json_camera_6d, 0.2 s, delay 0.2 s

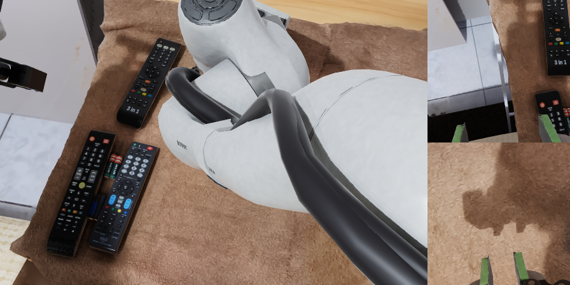R 44 -75 835, 14 23 96, 90 38 -22, 25. L -291 -95 709, 13 4 99, 96 23 -14, 70. Camera 750, 0 -49 -87
{"right": {"position": [0.044, -0.075, 0.835], "rotation": [0.416, -0.896, 0.155, 0.899, 0.380, -0.218], "gripper": 0.025}, "left": {"position": [-0.291, -0.095, 0.709], "rotation": [0.231, -0.973, 0.011, 0.964, 0.228, -0.137], "gripper": 0.070}}

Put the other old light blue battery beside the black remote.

{"right": {"position": [0.110, -0.038, 0.810], "rotation": [0.517, -0.848, 0.118, 0.838, 0.473, -0.271], "gripper": 0.025}, "left": {"position": [-0.291, -0.095, 0.709], "rotation": [0.232, -0.973, 0.011, 0.964, 0.228, -0.138], "gripper": 0.070}}
